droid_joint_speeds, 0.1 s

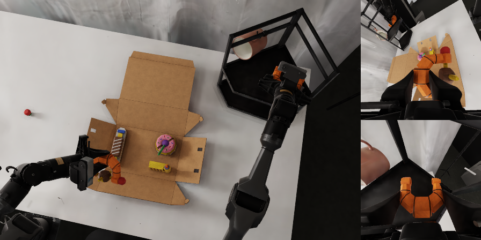R joints -7 131 -137 -1 56 2, 605 -404 221, 67 -15 -72, -20 -98 2, 96. L joints -20 63 -45 -52 40 110, 250 94 230, 44 -65 -62, -85 -7 -53, 35. Camera 122 -165 1272, 27 6 -96, 21 -98 0

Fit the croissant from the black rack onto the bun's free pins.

[0.20, -0.76, 1.18, -1.08, -0.41, 0.92, 0.45, 0.00, 0.00, 0.00, 0.00, 0.00, 0.00, 1.00]
